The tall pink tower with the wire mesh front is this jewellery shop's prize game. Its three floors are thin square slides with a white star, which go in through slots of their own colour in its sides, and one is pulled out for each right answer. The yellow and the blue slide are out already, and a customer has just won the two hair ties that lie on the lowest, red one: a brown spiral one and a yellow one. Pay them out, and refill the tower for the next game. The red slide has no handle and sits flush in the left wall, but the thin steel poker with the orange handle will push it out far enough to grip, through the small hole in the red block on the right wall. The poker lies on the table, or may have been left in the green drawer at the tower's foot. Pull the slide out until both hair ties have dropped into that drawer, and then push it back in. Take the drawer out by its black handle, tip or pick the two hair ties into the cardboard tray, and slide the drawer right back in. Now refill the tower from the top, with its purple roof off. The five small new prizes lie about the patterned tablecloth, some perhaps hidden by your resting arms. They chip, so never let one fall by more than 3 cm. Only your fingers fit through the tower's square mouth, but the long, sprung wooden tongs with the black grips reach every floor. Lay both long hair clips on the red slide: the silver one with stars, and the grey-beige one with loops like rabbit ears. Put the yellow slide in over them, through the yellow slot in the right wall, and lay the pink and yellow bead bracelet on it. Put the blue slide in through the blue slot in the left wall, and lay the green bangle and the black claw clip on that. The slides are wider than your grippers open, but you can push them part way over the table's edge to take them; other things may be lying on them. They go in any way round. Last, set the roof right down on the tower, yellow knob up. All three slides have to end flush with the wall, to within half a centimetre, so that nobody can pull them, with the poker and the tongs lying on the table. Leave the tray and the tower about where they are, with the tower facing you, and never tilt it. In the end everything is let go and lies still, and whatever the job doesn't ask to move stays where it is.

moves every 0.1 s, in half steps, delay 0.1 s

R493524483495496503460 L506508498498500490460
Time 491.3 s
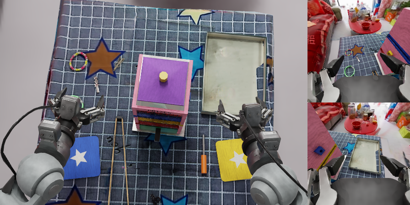C575 R560744322496558582600496508101e618704184 L454739325517559579598500479101e385708194

R483548465489492505460 L512514496497500478460
R486560459488492504460e537448501 L508520497496498476460e479472498
R484558455489496505465e535452505 L507522495493496476460e473470504
R481562448488498504477 L508524494494498477470
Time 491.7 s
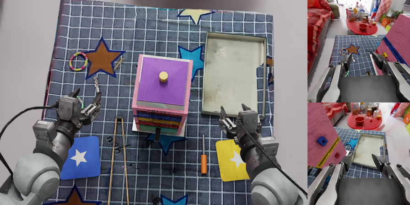C575 R557751316490561578599500512056e621699183 L457742325526557578597484480053e383705193

R479558449486498505488 L511522495496500476483
R479554449489502505500 L508522497496498476495
R476552448489506505500 L508522497495496475500
R474552445489506505500e492502489 L509522496493498476500e505500487
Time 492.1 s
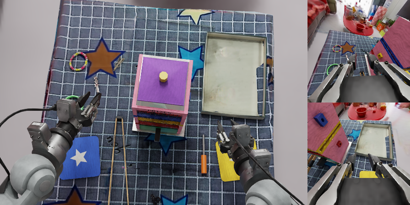C575 R552763305489568573599505511039e621697180 L460746324537553576591463482030e383704190

R476548448491506504500e492502489 L508520497494498477500e505500489
R476552444488506504500 L508520497496498476500
R474548445489508505500 L508522497496498476500
R475546447491510504500 L505524497496498476500
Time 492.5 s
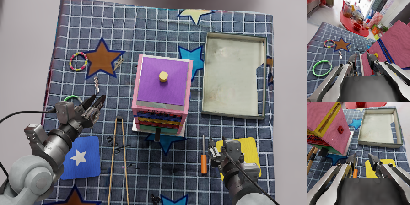C575 R547772295490572569600508505039e617699176 L463750323546549575583447483030e385705188

R473548443491512504500 L508522497495498475500
R473546443491510504500 L508522497493498476500
R483528465492506503500 L510524498494496470500
R495512486 L514526495493496466500
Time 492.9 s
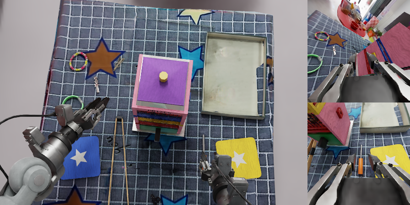C575 R543780286493575566599511498039e612702171 L466753322554541573571431486030e389708186

L515534494492498464500
L517532496492498464500
L515532497492496464500
L517532496492498464500
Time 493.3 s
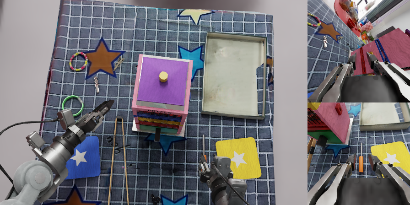C575 R543780286493575565599511498039e612702171 L470758321562530572552415490030e393712184

L517534496492498464500
L517532496492498464500
L509522496495498479500
L508522497495498482500
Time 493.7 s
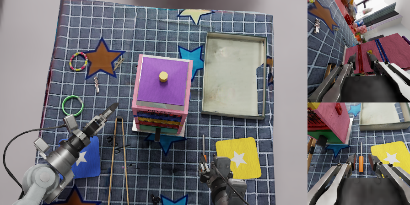C575 R543780286493575565599511498039e612702171 L474764320567517572529404496030e400717185

L512516499496498476500
L512522496494498477500
L506514498496500488500
L506512498498500490500
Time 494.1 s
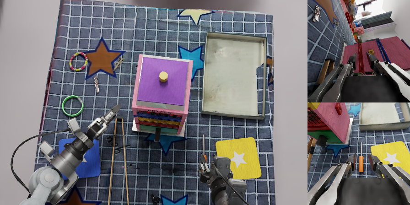C575 R543780286493575565599511498039e612702171 L476767319569509572515401498030e404720185

L507508500499500484500
L510514498496500483500
L507516500496498483500
L507512500498498487500
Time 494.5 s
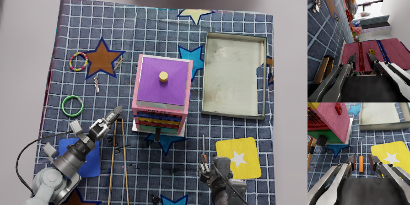C575 R543780286493575565599511498039e612702170 L477768319569502572503400500030e406722186

L504510499
hold
hold
hold
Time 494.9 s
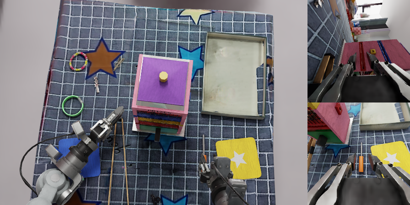C575 R543780286493575565599511498039e611702170 L478769319569501573501400500030e407724187

R492514491500498500500
R484524484
R486522483500496500500
R494520487
R500522490
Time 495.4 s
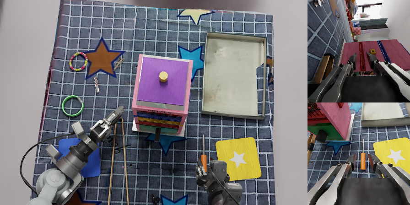C575 R541784283492575566599511499039e611702170 L478769319569501573501400500030e408724187

R500522490
R499518491
R498510497
R499510496
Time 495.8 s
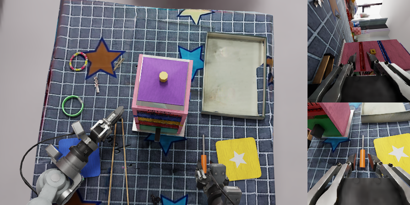C575 R541788282493575565599510499039e610702169 L478769319569501573501400500030e408724187

R499510496
R498514494
R498512494
R498506497
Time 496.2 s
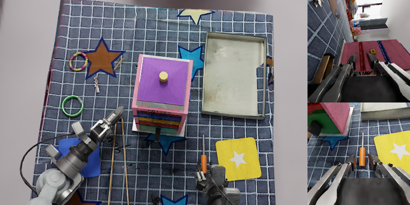C575 R541790281493575566599510499039e610702169 L478769319569501573501400500030e408724187

hold
hold
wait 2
R498500501500500500461
R500500500500500500461
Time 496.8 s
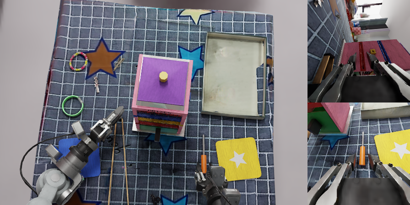C575 R541790281492575565599511499027e610703169 L478769319569501573501400500030e408724187

R500500500500500500473
R501500502500500500484
R501500502500500500484
R501500502500500500484
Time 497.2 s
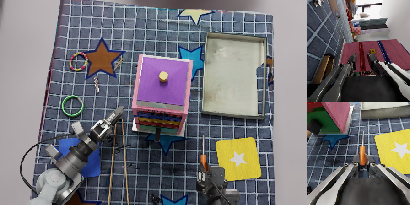C575 R540790281492575565599511499016e610702169 L478769319569501573501400500030e408724187

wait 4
R501470516
R504438531500498500490
R510430549503482501490
R515440553506468501490
R524460549507464500490
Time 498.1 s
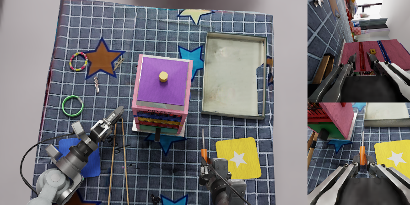C575 R542780287484576563599512511016e618697176 L478769319569501573501400500030e408724187

R523476540504464499490
R528486537503464498490
R528488537504464499490
R529488538504464499490
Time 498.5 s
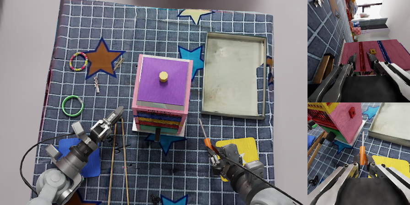C575 R544777292467574558593513535016e629686186 L478769319569501573501400500030e408724187

R529490538503464498490
R530488540503466498490
R529488538503466498490
R528490537504464499490
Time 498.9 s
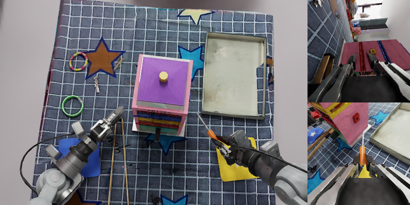C575 R548774299450573547577513562016e635678198 L478769319569501573501400500030e408724187

R528492537504464499490
R530492540504466499490
R526490541503466501490
R527490542503466501490
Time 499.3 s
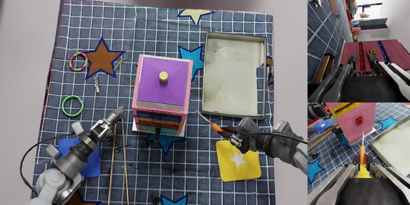C575 R552772303438572532557513581016e635682206 L478769319569501573501400500030e408724187

R525488543504466499490
R525488543504466499490
R523488540504466502490
R521490541504466502490
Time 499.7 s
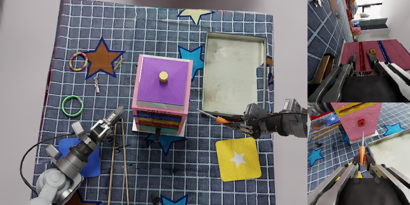C575 R556770309431571515533512594016e632690216 L478769319569501573501400500030e408724187

R519490541503466501490
R510492532503480501490
R496496522502494499490
R484502509500494500490e499494523
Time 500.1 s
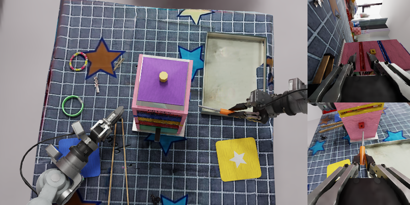C575 R559768315429571505518511598016e628695227 L478769319569501573501400500030e408724187

R477500506500494500490e499492523
R486502507502496499490
R485500506502496499490
R483500504500496500490
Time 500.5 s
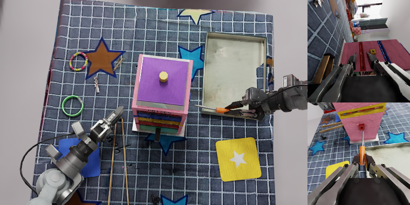C575 R555768316429570503514510598016e628695231 L478769319569501573501400500030e408724187

R483500504500494500490
R488500504e503488518
R492500503e505486511
hold
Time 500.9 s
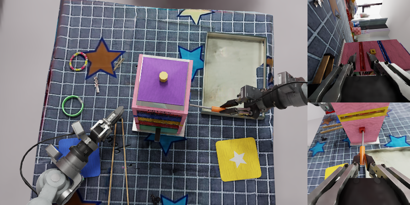C575 R552768316429570501512511599016e627695233 L478769319569501573501400500030e408724187

hold
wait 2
R497502502502496499490
R491502501502490499490
R486500500500492500490
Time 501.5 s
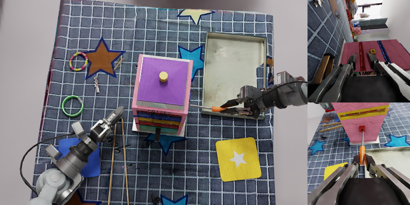C575 R552768317429571499509510599016e627695234 L478769319569501573501400500030e408724187

R484500501
R490500500e506486508
R486500500e507484510
R487500499
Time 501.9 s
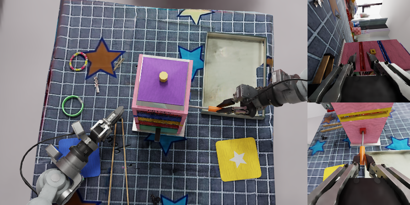C575 R550768317429571498508510599016e626694236 L478769319569501573501400500030e408724187

R490500500
R493500500
R494500499
R496500498
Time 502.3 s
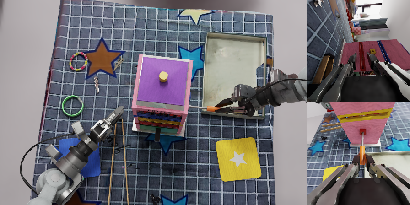C575 R549768317429571498508510599016e627694237 L478769319569501573501400500030e408724187

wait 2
R487500499
R477500499498502501490
R468500500
R467500501
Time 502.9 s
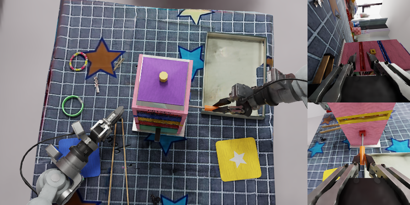C575 R546768318429571499509510599016e626694238 L478769319569501573501400500030e408724187

R477500499
R480498499e501492509
R478500500e502492510
R480500499
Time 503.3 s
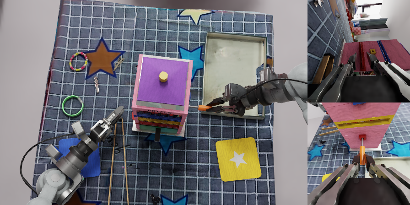C575 R541768318429571499509511599016e626694239 L478769319569501573501400500030e408724187

R487498499
R486500500
R483500500
R480500499
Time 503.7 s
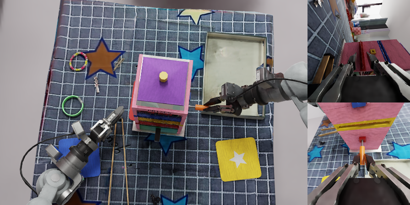C575 R539768318429571499509511599016e625694240 L478769319569501573501400500030e408724187

R481498501
R486500500
R492500498
R496500498
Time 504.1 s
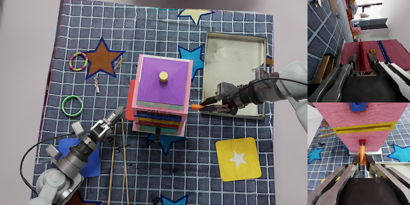C575 R537768318429571499509511599016e624695241 L478769319569501573501400500030e408724187

R496500498
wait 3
R502502499
R507504500499498498490
R514504500
R519502496
R522502497
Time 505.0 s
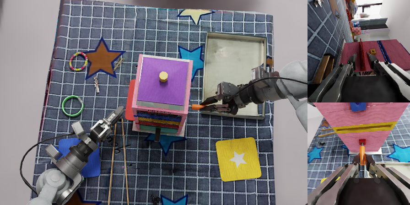C575 R538768319429571498508510599016e625695241 L478769319569501573501400500030e408724187

R522502497
R520502498
R522502497
R518502497e510484500
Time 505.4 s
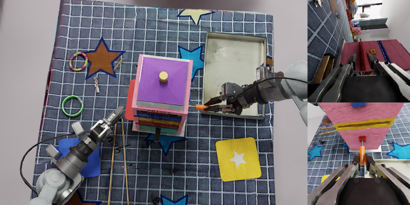C575 R541768318430571498507510599016e625694241 L478769319569501573501400500030e408724187

R510502498e508486502
R508504497
R506502498
R506502498
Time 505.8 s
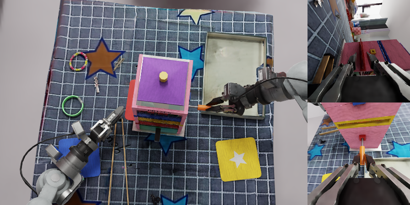C575 R542768318430571498508511599016e626692241 L478769319569501573501400500030e408724187

R506502498
R506502498
R506502498
R503502498
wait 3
R525502495 L511498512
R546502490500502500490 L520498525
R565500496 L525496529500502500500
